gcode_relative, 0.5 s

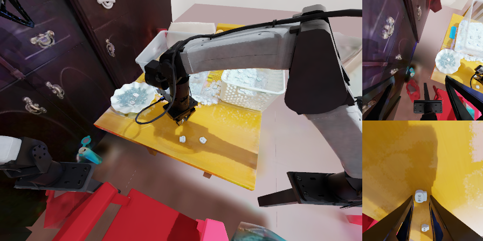R 213 27 13, -1 -1 -100, 65 -76 1, 31. L 280 445 318, 50 2 -87, 0 -100 -2, 98. Camera -83 0 424, 59 6 -81, 5 -100 -3

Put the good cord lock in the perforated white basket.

T1 G91 G1 X1.2 Y1.1 Z-0.1 A0.4 B-0.2 C0.0 S10.1
